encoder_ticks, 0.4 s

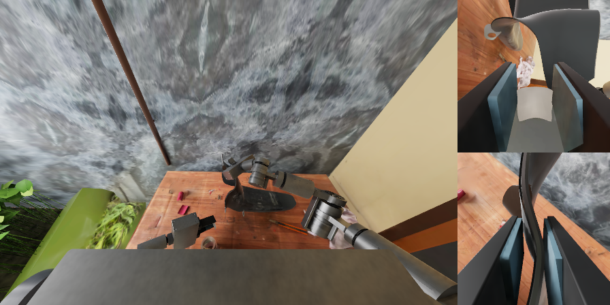R joints 152 -101 17 68 29 -64 -146, 550 -7 286, 55 40 -74, 65 -76 8, 13. L joints -74 -65 160 -125 31 25 -117, 282 74 258, 46 -84 -28, 17 -23 96, 24. Torso joints 324. Base. Camera 69 1 823, 76 0 -65, 0 -100 0
3775,900,2244,2818,2381,1318,382,13,1208,1308,3874,622,2399,2335,722,24,324,0,0,2048

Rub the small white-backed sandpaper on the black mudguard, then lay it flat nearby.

3772,900,2242,2816,2379,1321,383,0,1260,1317,3819,665,2417,2126,762,0,324,0,0,2048
